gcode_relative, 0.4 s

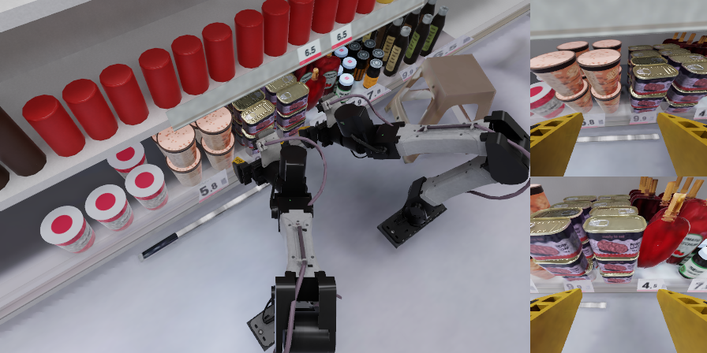R 350 -123 267, 89 0 -45, -1 -100 -1, 93. L 337 98 311, 95 -5 -31, -6 -100 -3, 93. Camera -108 379 1060, 43 -30 -86, -57 -82 0

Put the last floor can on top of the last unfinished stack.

T1 G91 G1 X-0.1 Y-0.4 Z-0.8 A0.0 B0.0 C0.2 S94.0
T2 G91 G1 X0.0 Y0.0 Z0.0 A0.0 B0.0 C0.0 S94.0
